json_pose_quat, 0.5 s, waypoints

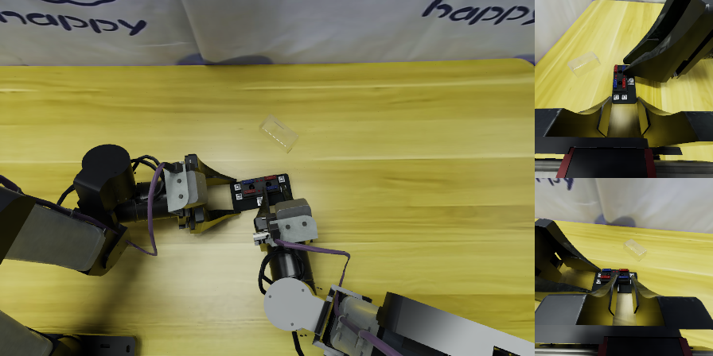R 259 9 39, 97 21 -10, 21 -98 -1, 25. L 255 80 18, 19 -95 -24, -98 -19 0, 50. Camera 143 11 629, 23 2 -97, 3 -100 -1
{"right": {"position": [0.259, 0.009, 0.039], "rotation": [0.075, -0.737, -0.077, -0.667], "gripper": 0.025}, "left": {"position": [0.255, 0.080, 0.018], "rotation": [0.392, 0.608, -0.499, 0.477], "gripper": 0.050}}

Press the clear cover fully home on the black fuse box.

{"right": {"position": [0.299, 0.030, 0.091], "rotation": [0.134, -0.726, -0.122, -0.664], "gripper": 0.027}, "left": {"position": [0.259, 0.082, 0.016], "rotation": [0.383, 0.616, -0.493, 0.480], "gripper": 0.035}}
